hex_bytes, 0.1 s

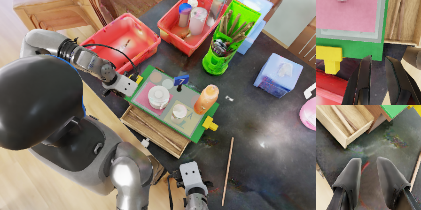R 108 702 36, 2 71 71, 95 -24 21, 19. L -121 668 290, 31 95 -8, -50 9 -86, 15. Camera 809, -1 94 35, 100 1 0

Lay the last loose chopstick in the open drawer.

77286B7D47A37C089FB18800800800800800800D38
